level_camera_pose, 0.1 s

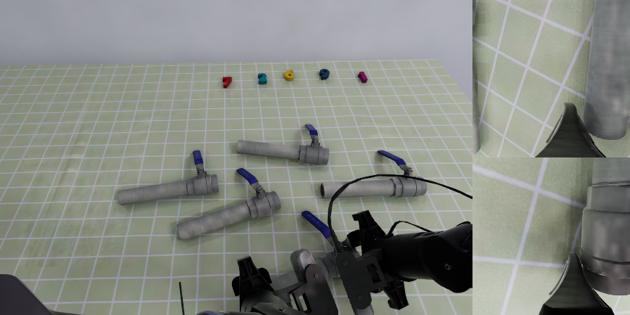R 192 527 191, -22 90 36, -31 -42 85, 43. L 20 520 124, -7 90 44, 33 44 -84, 45. Camera 551, -2 78 62, 100 2 0
R548632298478590536469458585043 L505630281493590544533544416045

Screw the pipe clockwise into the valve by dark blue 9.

R548632298478590536469458585030 L504630281509599509534505406056
